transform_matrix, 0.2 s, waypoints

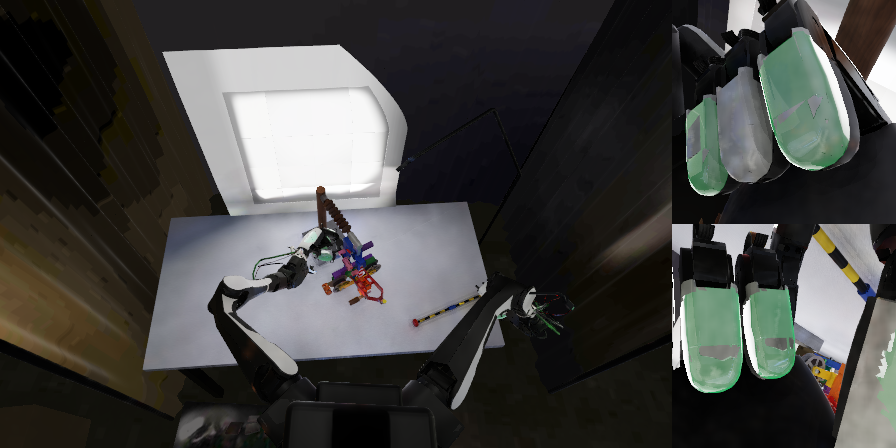R 347 -480 30, -14 31 -94, -91 -41 0, 32, tips 44 106 74, 49 48 79, 24 79 11, 36 79 -5, 51 78 -21. L 518 48 116, 9 -99 -6, 100 9 2, 28, tips 21 -102 68, 22 -46 71, 16 -78 7, 32 -76 -5, 50 -74 -17. Camera -192 45 1306, 56 2 -83, 3 -100 0
right matrix: 0.390 -0.910 -0.142 0.347 -0.854 -0.415 0.314 -0.480 -0.345 -0.001 -0.939 0.030; gripper: 0.032; thumb: 0.044 0.106 0.074; index: 0.049 0.048 0.079; middle: 0.024 0.079 0.011; ring: 0.036 0.079 -0.005; little: 0.051 0.078 -0.021
left matrix: 0.015 0.996 0.089 0.518 0.064 0.088 -0.994 0.048 -0.998 0.020 -0.062 0.116; gripper: 0.028; thumb: 0.021 -0.102 0.068; index: 0.022 -0.046 0.071; middle: 0.016 -0.078 0.007; ring: 0.032 -0.076 -0.005; little: 0.050 -0.074 -0.017

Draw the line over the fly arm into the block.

right matrix: 0.389 -0.910 -0.141 0.347 -0.854 -0.414 0.314 -0.480 -0.344 -0.002 -0.939 0.030; gripper: 0.030
left matrix: -0.047 0.993 0.111 0.514 0.150 0.117 -0.982 0.055 -0.988 -0.029 -0.154 0.116; gripper: 0.015
